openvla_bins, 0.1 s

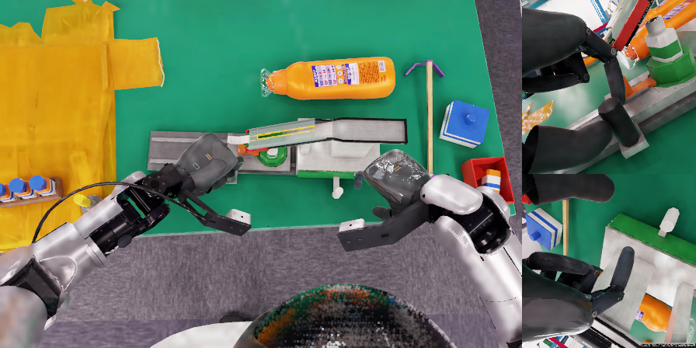R 200 43 867, -16 25 95, -55 -83 12, 45, tips 26 117 127, 35 132 154, 23 95 76, -2 102 77, -25 106 74. L -66 0 966, 18 5 98, -67 74 8, 18, tips 43 -131 97, 47 -127 145, 20 -97 66, 0 -104 68, -17 -108 66. Camera 985, 0 -24 -97

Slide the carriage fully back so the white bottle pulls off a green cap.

128 128 128 128 128 128 125 128 128 128 128 128 128 128 128 128 128 128 128 128 128 128 121 128 128 128 128 128 28 128 128 128 128 128 128 128 128 128 128 128 128 128 128 128
